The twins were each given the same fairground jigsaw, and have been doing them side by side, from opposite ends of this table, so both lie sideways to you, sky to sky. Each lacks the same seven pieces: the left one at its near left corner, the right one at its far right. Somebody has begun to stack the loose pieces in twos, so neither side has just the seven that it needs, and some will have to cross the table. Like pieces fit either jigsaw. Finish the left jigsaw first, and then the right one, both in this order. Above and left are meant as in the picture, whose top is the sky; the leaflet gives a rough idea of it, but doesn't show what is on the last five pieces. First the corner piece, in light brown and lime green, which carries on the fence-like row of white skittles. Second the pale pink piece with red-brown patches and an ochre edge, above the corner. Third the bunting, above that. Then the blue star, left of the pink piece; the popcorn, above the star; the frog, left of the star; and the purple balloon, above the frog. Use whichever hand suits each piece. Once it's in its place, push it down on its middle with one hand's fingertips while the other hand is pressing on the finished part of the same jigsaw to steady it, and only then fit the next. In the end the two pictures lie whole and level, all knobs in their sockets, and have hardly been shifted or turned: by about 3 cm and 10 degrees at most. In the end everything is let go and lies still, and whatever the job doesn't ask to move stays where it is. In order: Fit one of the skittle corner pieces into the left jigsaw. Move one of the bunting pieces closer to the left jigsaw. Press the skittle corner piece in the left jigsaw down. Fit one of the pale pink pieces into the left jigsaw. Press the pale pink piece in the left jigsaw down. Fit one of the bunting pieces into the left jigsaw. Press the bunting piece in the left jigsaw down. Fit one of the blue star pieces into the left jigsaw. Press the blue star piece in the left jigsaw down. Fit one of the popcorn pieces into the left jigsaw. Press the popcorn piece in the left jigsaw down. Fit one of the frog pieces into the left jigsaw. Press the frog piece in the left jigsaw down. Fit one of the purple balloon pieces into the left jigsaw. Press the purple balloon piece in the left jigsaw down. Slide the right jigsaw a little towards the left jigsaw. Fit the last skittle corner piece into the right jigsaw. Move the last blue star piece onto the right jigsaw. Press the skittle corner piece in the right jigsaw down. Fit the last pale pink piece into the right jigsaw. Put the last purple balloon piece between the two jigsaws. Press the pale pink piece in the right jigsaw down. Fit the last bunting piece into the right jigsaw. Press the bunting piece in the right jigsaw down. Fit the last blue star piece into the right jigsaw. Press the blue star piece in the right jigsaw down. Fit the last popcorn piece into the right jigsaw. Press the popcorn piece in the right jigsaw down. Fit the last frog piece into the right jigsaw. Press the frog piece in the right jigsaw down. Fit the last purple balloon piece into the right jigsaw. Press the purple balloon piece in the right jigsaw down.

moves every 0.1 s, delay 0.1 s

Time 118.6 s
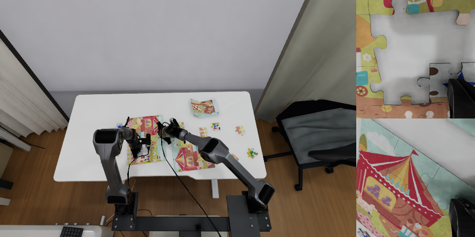C560 R464787385463587532548547426000 L434788357501600501510501401000

R510529490495501495500 L499512488495500500500
R511530489495501495500 L499512488496500500500
R511529490495501495500 L499512489496500500500
R510529490495501495500 L499511489496500500500
R510528490495501495500 L499511490496500500500
R510529489495501495500 L499511490496500500500
R508525491496501496500 L499511490496500500500
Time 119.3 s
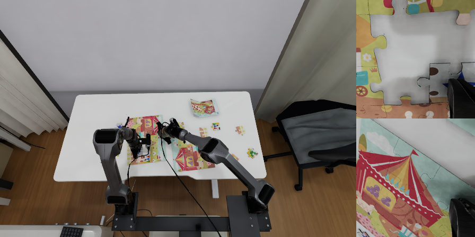C560 R464787385463587532548547426000 L434788357501600502510501401000

R507522493497501497500 L499511490496500500500
R506520493498500498500 L499511490496500500500
R505518494 L499511490496500500500
R502513496499501499500 L499511490496500500500
R501511497499501500500 L499511490496500500500
R500510498499501500500 L499511490496500500500
R501510497 L499511490496501500500
R502512497 L499511490496500500500
R501512497 L499511490496500500500
R501511497 L499511490496500500500
R501511497 L499511490496500500500
R502511497 L499511490496500500500
R502511497 L499511490496500500500
R501512497 L499511490496500500500
R501512497 L499511490496500500500
R501511497 L499511490496500500500
R501511497 L499511490496500500500
R502512497 L499511490496500500500
R502512497 L499511490496500500500
R501511497 L499503496498500500500
R501512497 L499495502501500500500
R501512497 L499488500
R501511497 L499482498
R501511497 L499481499500500500540
R501511497 L499483498499500500540
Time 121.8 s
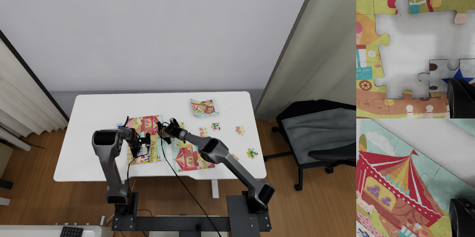C560 R464787385463587532548547426000 L434784357501600503510503401011

R501511497 L486485494499494500540
R502511497 L472485490499487500540
R502511497 L469488489499486500530
R501512497 L465492487499483500514
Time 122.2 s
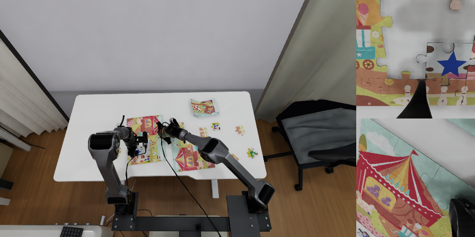C560 R464787385463587532548547426000 L429780356501600503516503401066

R501512497 L463494486499481499500
R501512497 L470495489499484499500
R501511497 L468497489499482499500
R501511497 L466498488499481499500
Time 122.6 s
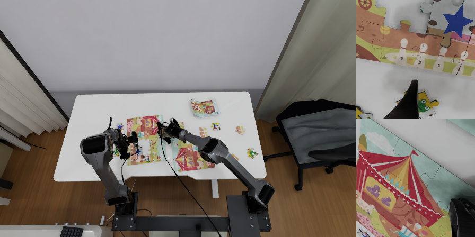C560 R464787385463587532548547426000 L417779352500600503535502406074

R501512497 L472498489499483499500
R502511497 L470499488500482499500
R502511497 L466501487500480499500
R501512497 L472501489500484499500
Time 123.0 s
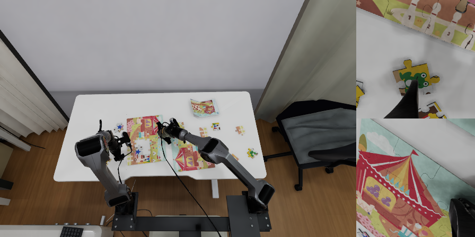C560 R464787385463587532548547426000 L407779348500600502552502415074

R501512497 L469502490500483499500
R502511497 L467505489500482499500
R502511497 L470505491500483499500
R501512497 L471507494501484500500
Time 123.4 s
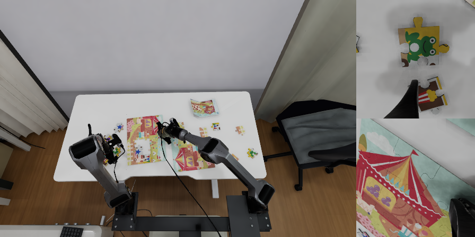C560 R464787385463587532548547426000 L399780344500600501565501424074

R501512497 L475507496501486500500
R501511497 L477508496501488500500
R501511497 L479507497501490500500
R502511497 L482505499501491500500
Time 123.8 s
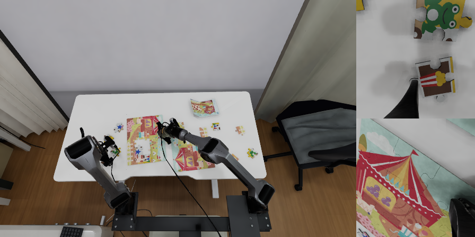C560 R464787385463587532548547426000 L392782341500600501574501433074

R502512497 L485504500501492500500
R501512497 L489503501501494500500
R501511497 L493502502501473500500
R501511497 L496501503501450500500
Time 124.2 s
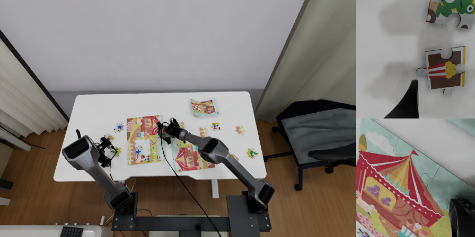C560 R464787385463587532548547426000 L388783340500600501581500441074

R502512497 L496500503502433500500
R501512497 L496500503502427500500
R501511497 L497500502501426499500
R502511497 L498500501501425499500
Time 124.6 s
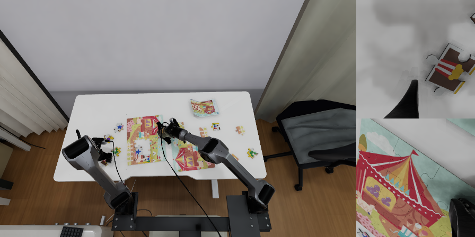C560 R464787385463587532548547426000 L388783341498600501600501503074

R502511497 L498500501501426499500
R501512497 L498500501501426499500
R501512497 L499503501501450500500
R502512497 L500506501500474500500
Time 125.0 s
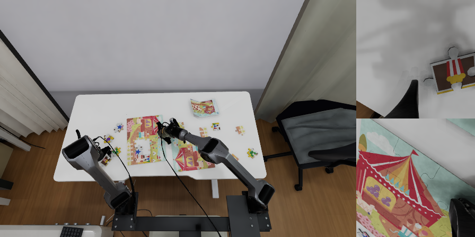C560 R464787385463587532548547426000 L388783342499600499566501575074

R502511497 L501508500500492500500
R501511497 L502510499
R501512497 L502508499
R502512497 L501506500
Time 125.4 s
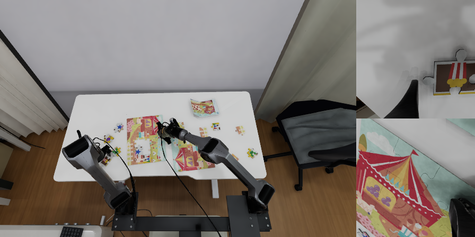C560 R464787385463587532548547426000 L388785343499600499555501584074

R502511497 L500503500
R502511497 L500502500
R501512497
R502512497
R502511497
R501511497
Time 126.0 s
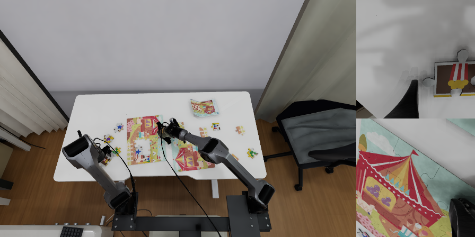C560 R464787385463587532548547426000 L388786343499600499555502584074

R502512497
R501512497
R502511497
R501511497
R502512497
R502512497
R501511497 L499503501
R501511497 L498506502
R501511497 L498508503500499501500
R501511497 L497505504
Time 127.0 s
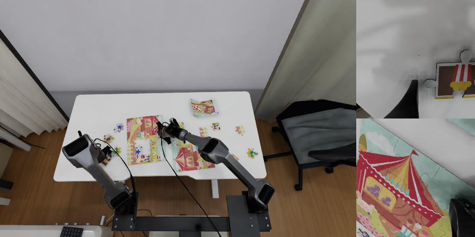C560 R464787385463587532548547426000 L389788342499600498554502584074

R502511497 L498503503
R502512497 L500502501501500500500
R502512497 L500502501
R501511497 L499502501
R501511497 L499502501501499500495
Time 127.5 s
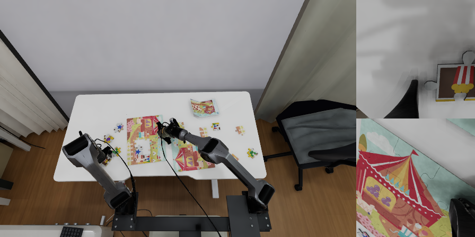C560 R464787385463587532548547426000 L389788342499600498554502584074

R502512497 L499502501500499500495
R502511497 L500502500500499500495
R501511497 L500502499500499500495
R502512497 L500502499500499500495
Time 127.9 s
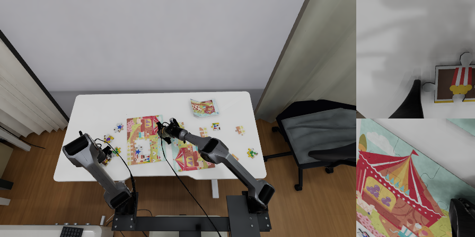C560 R464787385463587532548547426000 L389788343499600499555502584068

R501512497 L500502499500499500495
R501511497 L500501498500499500495
R502511497 L500501498499499500495
R502511497 L500502498499499500495
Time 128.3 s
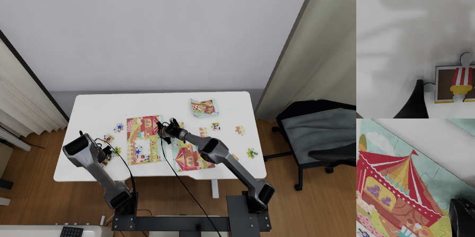C560 R464787385463587532548547426000 L389788343498600499555502584064

R501512497 L500501498500500500508
R501512497
R501511497
R501511497 L500501499
